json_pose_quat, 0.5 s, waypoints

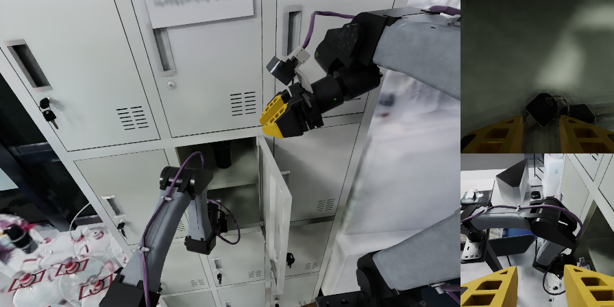R 216 -63 547, 8 91 -41, 100 -8 2, 30. L 446 92 24, 84 -15 -52, -16 -99 3, 23. Camera -140 22 727, 83 -2 -56, -9 -99 -10
{"right": {"position": [0.216, -0.063, 0.547], "rotation": [0.365, -0.613, -0.573, -0.404], "gripper": 0.030}, "left": {"position": [0.446, 0.092, 0.024], "rotation": [0.051, 0.871, -0.066, 0.485], "gripper": 0.023}}

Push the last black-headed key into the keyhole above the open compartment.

{"right": {"rotation": [0.367, -0.615, -0.570, -0.404]}, "left": {"position": [0.443, 0.085, 0.014], "rotation": [0.056, 0.877, -0.092, 0.468], "gripper": 0.019}}
